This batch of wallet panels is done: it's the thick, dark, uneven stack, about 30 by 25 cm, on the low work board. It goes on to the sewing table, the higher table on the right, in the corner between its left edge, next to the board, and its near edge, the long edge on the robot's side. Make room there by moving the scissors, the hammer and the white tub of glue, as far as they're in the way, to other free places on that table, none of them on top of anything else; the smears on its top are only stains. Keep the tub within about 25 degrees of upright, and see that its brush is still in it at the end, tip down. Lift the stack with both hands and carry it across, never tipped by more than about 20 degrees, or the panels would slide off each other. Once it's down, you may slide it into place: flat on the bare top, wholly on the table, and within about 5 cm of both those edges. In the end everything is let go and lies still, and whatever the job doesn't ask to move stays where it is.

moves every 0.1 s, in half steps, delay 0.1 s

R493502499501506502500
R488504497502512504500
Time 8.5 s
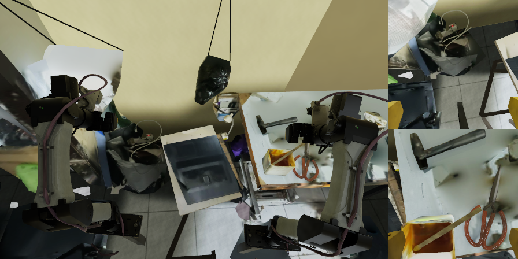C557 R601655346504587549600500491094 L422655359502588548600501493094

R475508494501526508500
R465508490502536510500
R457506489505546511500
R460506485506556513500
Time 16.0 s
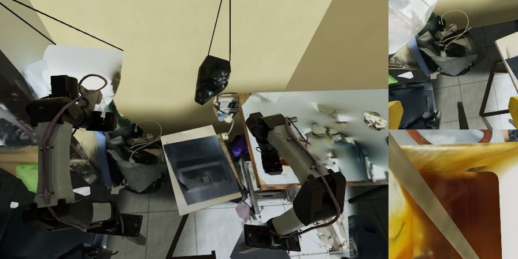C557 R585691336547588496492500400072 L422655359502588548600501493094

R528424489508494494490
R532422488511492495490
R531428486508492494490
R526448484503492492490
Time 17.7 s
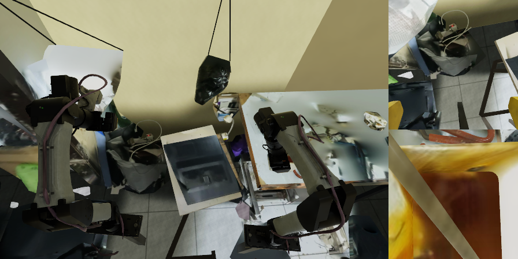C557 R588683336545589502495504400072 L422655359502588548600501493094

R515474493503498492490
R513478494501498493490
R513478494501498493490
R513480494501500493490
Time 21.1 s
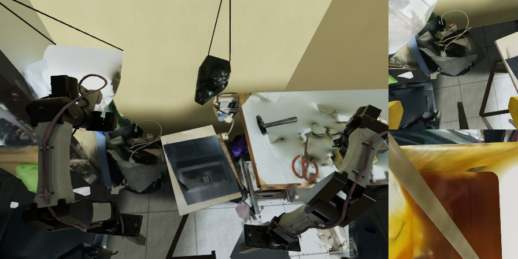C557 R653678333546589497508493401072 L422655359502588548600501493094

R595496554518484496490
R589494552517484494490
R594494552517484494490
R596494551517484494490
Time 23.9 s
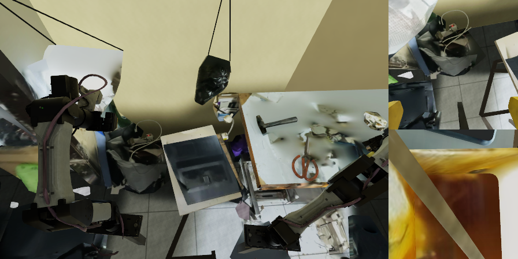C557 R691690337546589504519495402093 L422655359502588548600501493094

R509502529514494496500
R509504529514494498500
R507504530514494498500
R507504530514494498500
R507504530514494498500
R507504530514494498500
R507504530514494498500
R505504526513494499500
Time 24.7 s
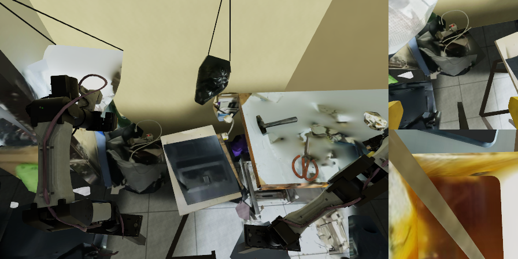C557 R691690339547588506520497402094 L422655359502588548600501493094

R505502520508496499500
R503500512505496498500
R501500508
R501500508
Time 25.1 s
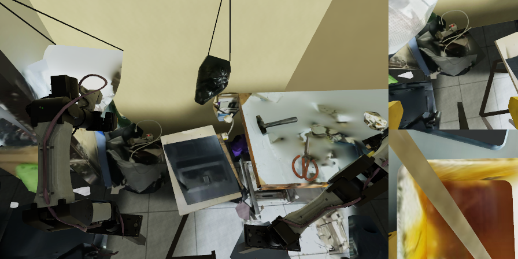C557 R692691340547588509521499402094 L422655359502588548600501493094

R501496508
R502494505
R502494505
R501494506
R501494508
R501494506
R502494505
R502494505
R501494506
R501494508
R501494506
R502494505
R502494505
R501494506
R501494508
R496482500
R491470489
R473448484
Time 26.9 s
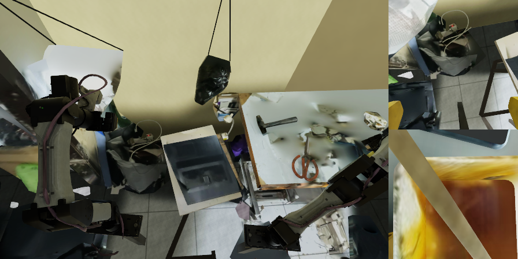C557 R692691340547588509521499402094 L422655359502588548600501493094

R453428479
R431416479
R416416479
R405444488498486505495
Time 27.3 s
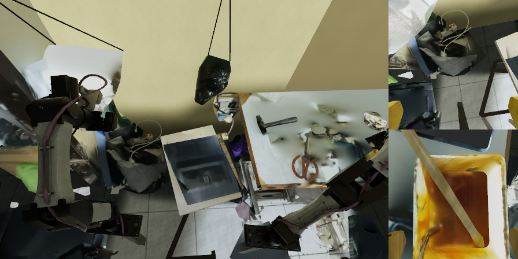C557 R685677337549586512522501402094 L422655359502588548600501493094

R396474499496476506495
R415498501496476506500
R420514512496468506494
R424518521499460503494
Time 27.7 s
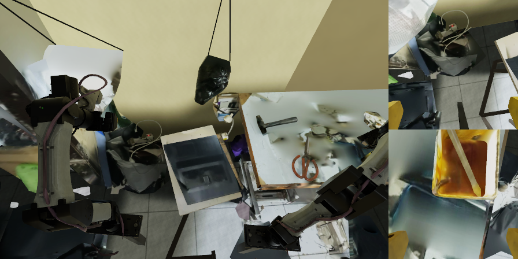C557 R671673336547587516532500405087 L422655359502588548600501493094

R416524527499452503491
R414518533503448501494
R417512535505446498491
R417512535505444498493
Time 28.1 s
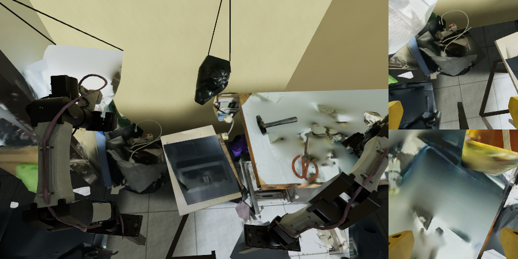C557 R657678338539589524553500415075 L422655359502588548600501493094

R415514536505444498490
R416516538505444498494
R414518537505444498491
R413518535506444499494
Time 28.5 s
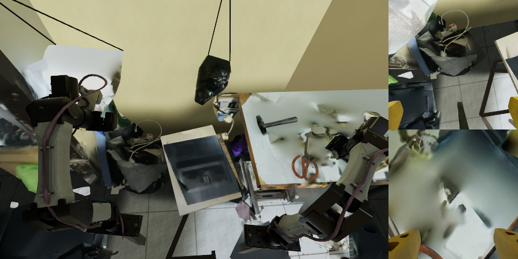C557 R643681341532588534573500432064 L422655359502588548600501493094

R413518535504446500491
R418516533504450500494
R438512528504460500500
R453518528504468500495
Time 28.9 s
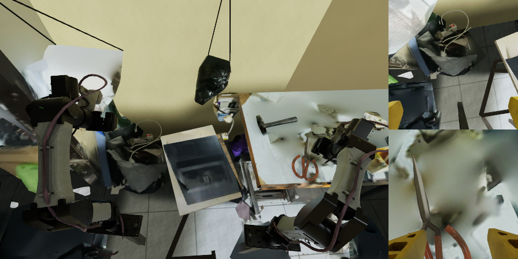C557 R630684344523588541588500452055 L422655359502588548600501493094

R467522528504474500495
R469526529504478500500
R473522528504480500500
R477516526504484500500
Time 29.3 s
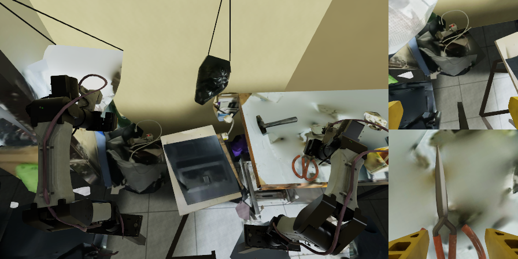C557 R627687346519588543592500460050 L422655359502588548600501493094

R483508521504488500500
R489510518504492500500
R492514517503494503500
R493518519503494503500
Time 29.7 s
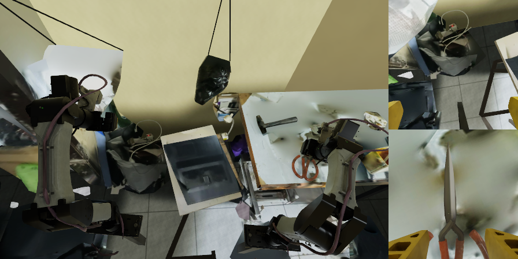C557 R625689348518588544593500463050 L422655359502588548600501493094

R494518520503494503500
R494520520502494504500
R492516517502494504500
R492516517500494504500
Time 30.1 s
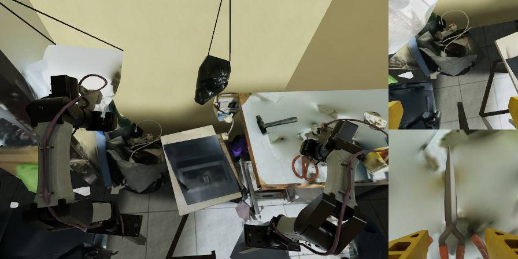C557 R625690349518587546593500464050 L422655359502588548600501493094

R492516512500494504500
R492516512500494504500
R492516512500494504500
R492514510498496505500
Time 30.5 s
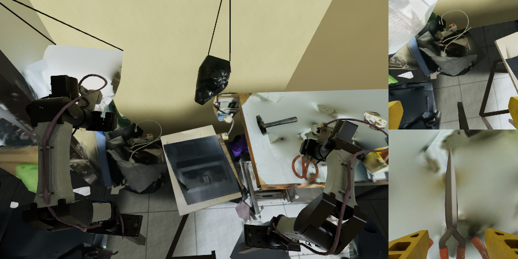C557 R625690349518587546594500465050 L422655359502588548600501493094

R492514510
R492514510
R492514510
R492514510
R493514510
R493512510
R496504506
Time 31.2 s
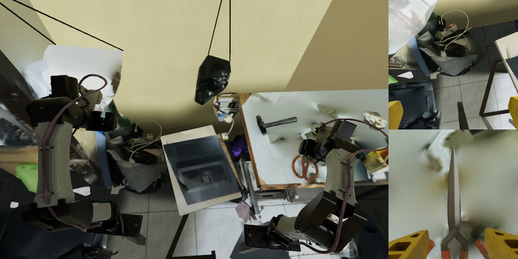C557 R625691350516588545594501466050 L422655359502588548600501493094

R498500505
R498500505
R498500505
R498500505
R498500505
R498500505
R498500505
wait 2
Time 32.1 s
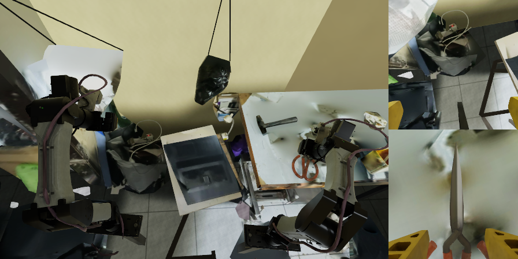C557 R624692350515588545594501466050 L422655359502588548600501493094

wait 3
R505508511
R509520520
R512530525
R512536525
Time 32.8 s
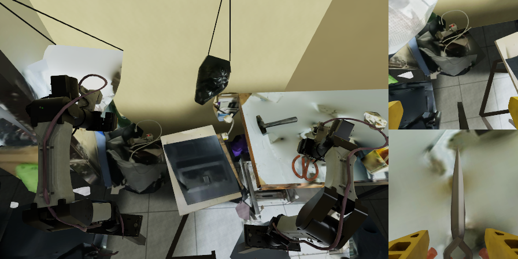C557 R625694353514588545594502467050 L422655359502588548600501493094

R507534516
R503536507
R502526499
R501516497
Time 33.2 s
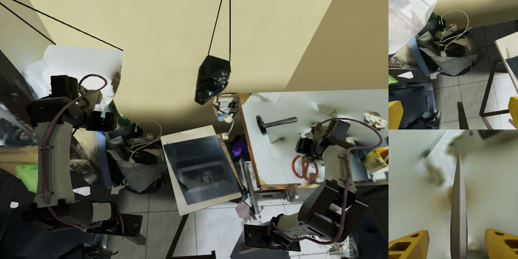C557 R626698355515587546594502467050 L422655359502588548600501493094

R501510497499502498460
R500510496499502498460
R499510494498502501468
R499510492498502501484
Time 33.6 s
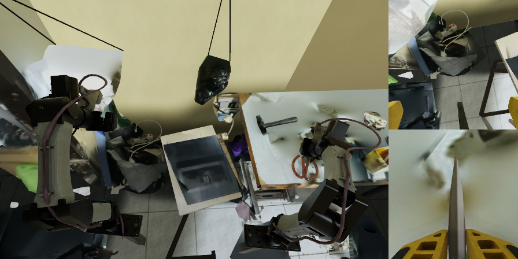C557 R626698356515587547595501467015 L422655359502588548600501493094

R499512492498502501485
R499510492498502501485
R499498492
R499484492
R499462492
R499442492
R501436497
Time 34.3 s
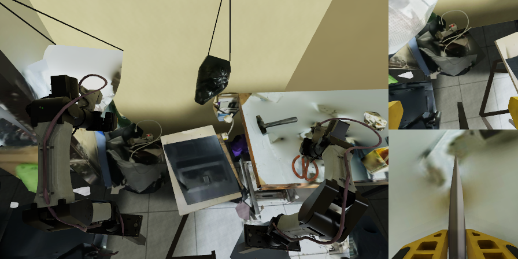C557 R626696356515587546595502467015 L422655359502588548600501493094

R500444496
R497468488
R496482486
R497488488
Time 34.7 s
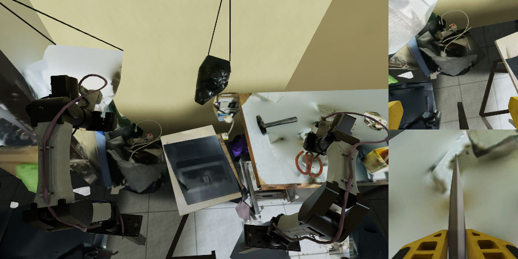C557 R626690356515587546595501467015 L422655359502588548600501493094

R499486494
R500484496
R501484497
R501484497
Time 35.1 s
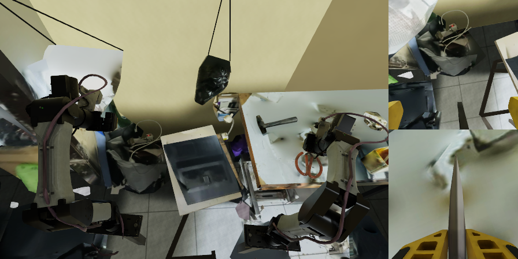C557 R626691356514588545594502467015 L422655359502588548600501493094

R501482497
R501482497
R501484497
R503482497
R503482497
R503482497
R502482499
R502482499
R504484498
R501486497
R501486497
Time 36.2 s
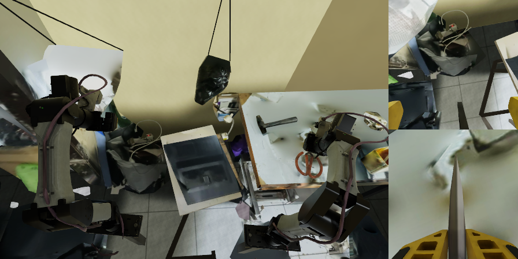C557 R626690356514588545594502467015 L422655359502588548600501493094

R501486497
R503486497
R503486497
R501486497
R502486499
R501486497
R501486497
R520486504501504497490
R535486510501506497490
R562488520501508497490
R581494524501510497490
R575498521499508498490
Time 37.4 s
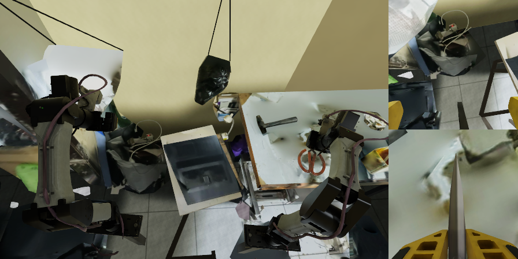C557 R631689358516588546594502465015 L422655359502588548600501493094

R574496523499506498490
R575492525501506497490
R583492528501506497490
R561496514
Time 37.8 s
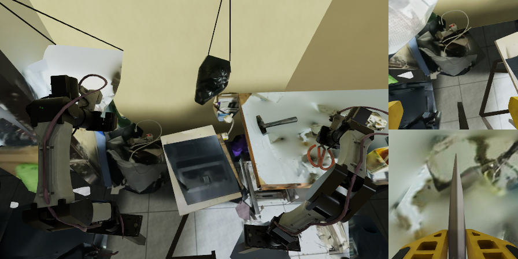C557 R643689363518588545591502460015 L422655359502588548600501493094

R559500515500504500490
R563500518498504501490
R580496527500506500490
R564498515
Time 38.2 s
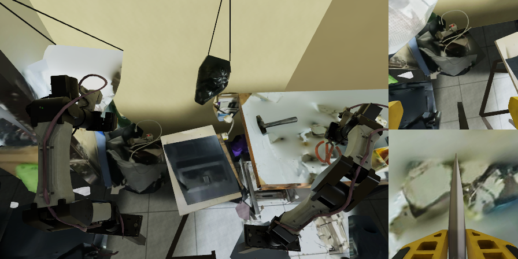C557 R656689368520587545590502456015 L422655359502588548600501493094

R560504510497504499490
R560504510496504502490
R572502518498504501490
R554506508
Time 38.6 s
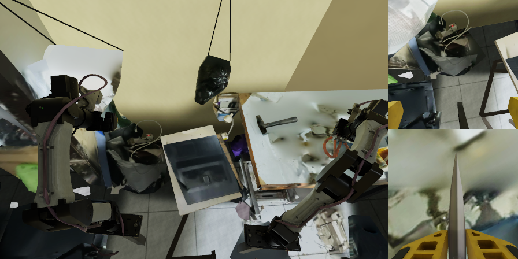C557 R666689373522587545588502452015 L422655359502588548600501493094

R534524498496502502490
R517534494
R520536500496500502490
R518532501
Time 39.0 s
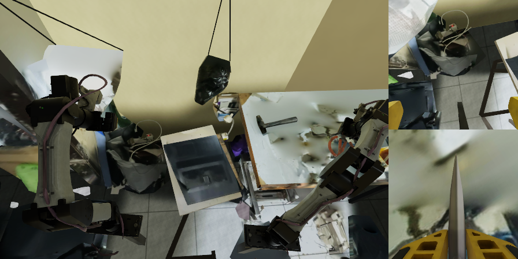C557 R670692373522587543587502451015 L422655359502588548600501493094

R513532500
R510526498
R509524496
R508528494
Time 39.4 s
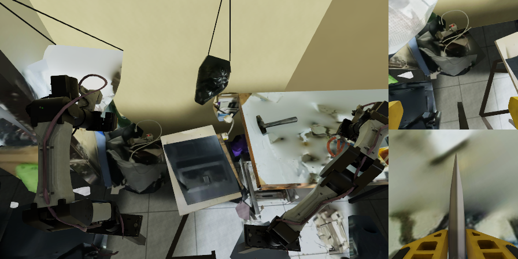C557 R671695373522588543587502451015 L422655359502588548600501493094

R508524494
R509522496
R508522494
R508516494
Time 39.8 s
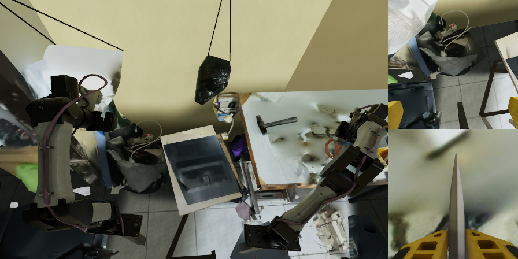C557 R671698373522588543587502451015 L422655359502588548600501493094

R506514493
R502516490497500499528
R501516488496500502528
R501516488496500502523
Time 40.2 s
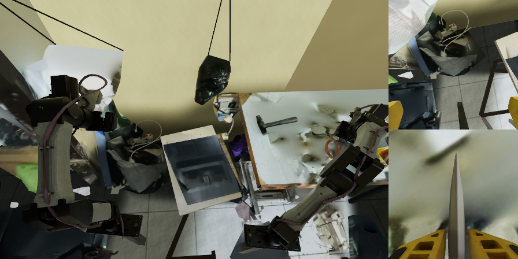C557 R672699374523587544587502451042 L422655359502588548600501493094

R500512487
R500512487
R500512487
R500512487
R500512487
R501512488
R500512487
R499512487
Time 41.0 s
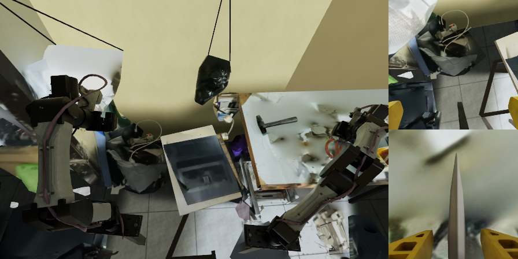C557 R672699374523587544587502451042 L422655359502588548600501493094

R499512487
R499512487
R499512487
R499512487
R499512487
R499512487
R499512487
R499512487
R499512487
R499512487
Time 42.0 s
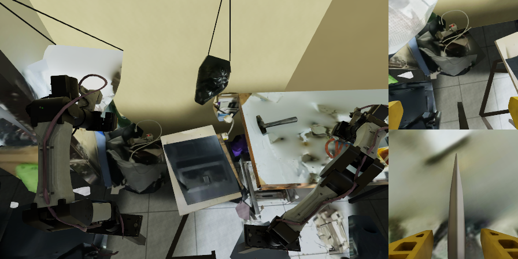C557 R672699374523586545587502452042 L422655359502588548600501493094

R500512489
R500512489
R498512490
R498494490
R498476490
R496442491
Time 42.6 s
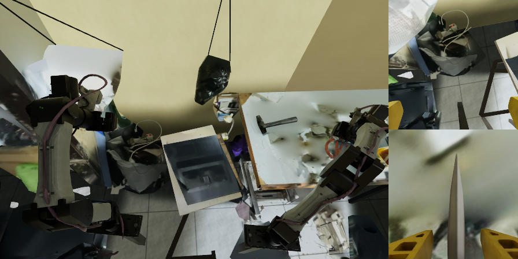C557 R672699374523587544588502452042 L422655359502588548600501493094

R494410496497504499500
R470410511502510495500
R440438514503516497500
R424464512500520500500
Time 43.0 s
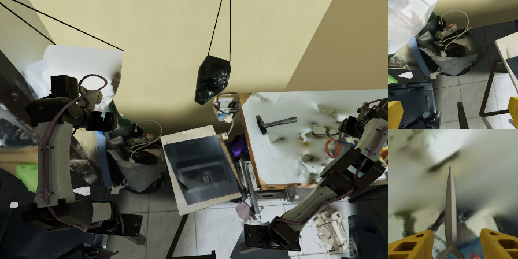C557 R671689372525588541585500448042 L422655359502588548600501493094

R412462518505524496500
R416452523511530491500
R421454520512534488500
R427454527516536486506
